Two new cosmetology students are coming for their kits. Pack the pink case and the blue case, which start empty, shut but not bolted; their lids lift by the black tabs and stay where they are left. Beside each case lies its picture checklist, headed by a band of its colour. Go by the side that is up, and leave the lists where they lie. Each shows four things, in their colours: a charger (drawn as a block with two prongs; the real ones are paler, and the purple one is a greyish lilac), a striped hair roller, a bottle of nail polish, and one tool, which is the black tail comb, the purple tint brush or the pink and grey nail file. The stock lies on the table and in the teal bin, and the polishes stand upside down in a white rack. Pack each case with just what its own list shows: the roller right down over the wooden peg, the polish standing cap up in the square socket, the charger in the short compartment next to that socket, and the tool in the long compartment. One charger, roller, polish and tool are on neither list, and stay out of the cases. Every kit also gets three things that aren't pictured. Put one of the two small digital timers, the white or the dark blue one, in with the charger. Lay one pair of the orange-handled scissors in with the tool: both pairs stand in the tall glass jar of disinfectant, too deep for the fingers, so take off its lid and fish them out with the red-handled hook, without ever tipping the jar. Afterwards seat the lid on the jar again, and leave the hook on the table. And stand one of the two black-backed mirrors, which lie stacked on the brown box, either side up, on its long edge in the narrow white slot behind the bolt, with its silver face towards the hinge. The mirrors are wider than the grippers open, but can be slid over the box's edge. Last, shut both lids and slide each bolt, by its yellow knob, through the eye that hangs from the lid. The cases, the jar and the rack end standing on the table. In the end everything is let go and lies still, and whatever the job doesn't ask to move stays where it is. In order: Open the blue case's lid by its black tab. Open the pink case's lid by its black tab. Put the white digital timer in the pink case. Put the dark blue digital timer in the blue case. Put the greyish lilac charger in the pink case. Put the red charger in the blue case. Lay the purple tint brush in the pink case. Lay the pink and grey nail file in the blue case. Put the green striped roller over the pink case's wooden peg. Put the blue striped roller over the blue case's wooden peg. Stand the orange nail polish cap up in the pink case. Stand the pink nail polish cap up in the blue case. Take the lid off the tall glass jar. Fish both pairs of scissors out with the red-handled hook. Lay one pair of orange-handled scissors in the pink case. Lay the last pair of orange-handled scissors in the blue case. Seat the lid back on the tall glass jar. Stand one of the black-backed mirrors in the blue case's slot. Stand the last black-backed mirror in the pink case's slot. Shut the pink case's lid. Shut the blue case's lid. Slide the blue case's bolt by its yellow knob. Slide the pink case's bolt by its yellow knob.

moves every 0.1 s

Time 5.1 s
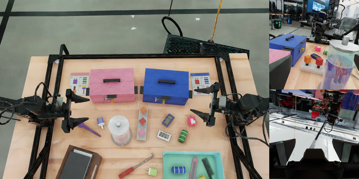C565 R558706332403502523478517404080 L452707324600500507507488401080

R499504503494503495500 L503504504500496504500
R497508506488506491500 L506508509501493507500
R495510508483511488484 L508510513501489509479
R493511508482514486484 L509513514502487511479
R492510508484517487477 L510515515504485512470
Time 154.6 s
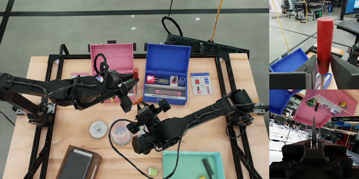C565 R504704329458537583420529447011 L500660335584519550551501414016

hold
hold
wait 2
R506504508494503504490 L493509506503499505490
R513509516487507508490 L487518512505498510490
R528519528475515515490 L475535516510499521490
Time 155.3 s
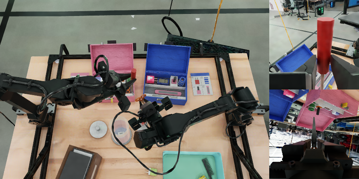C565 R508706333461544581415516450011 L496665338581525552551511415016

R538525536467521520490 L465545516513501528490
R542529537463528523490 L457551509517506534490
R540530532463530522490 L456550502517510535490
R535528526465532522490 L456544487519518535490
R531525521466533522490 L457540476520525535490
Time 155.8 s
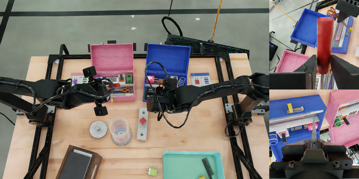C565 R528720350475576560407464506011 L476687338568553550515557419016

R526521517467535521490 L462530463520532531490
R523518514468536520490 L466523457519536528490
R519515512469537519490 L471514452519539523490
R517513510469537519490 L473510451519542520490
R515510507469538518490 L475507450519543518490
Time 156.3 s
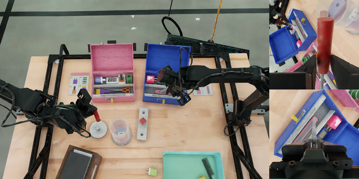C565 R538728355475591532444459572011 L462695317567569528448570451016

R514508505469538516490 L477504450518543516490
R511512504469538515490 L481501449519544515490
R509518503469537514490 L483500448520545514490
R506522502479524509490 L491501445521545514490
R501522501490511504490 L497502442521544515490
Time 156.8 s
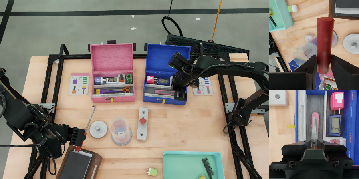C565 R543736357464593504507498600011 L453696287556583501422552535016

R500513500498502501490 L514510445520538515490
R500505500 L526517449519533515490
L538528459516524514490
L542533466513519513490
L545540477509513512490
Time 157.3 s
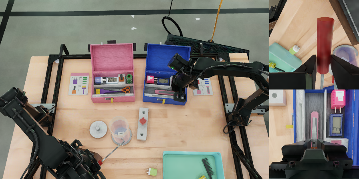C565 R543738358464593504508499600011 L468710265533594504440518578016

L545544484507510511490
L543548491506508510490
L542550496505507510490
L538553502504505509490
L535555505503504508490
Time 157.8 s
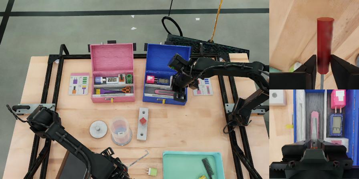C565 R543738357464593504508499600011 L488736263516598509449500586016

L526550505502502506490
L517543505501501504490
L508530502
L503521500
L500513500
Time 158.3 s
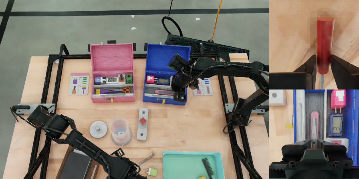C565 R543738357464593504508499600011 L494752265512599511451497587016

L500509500
L500505500
hold
hold
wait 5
R500508500500500501490
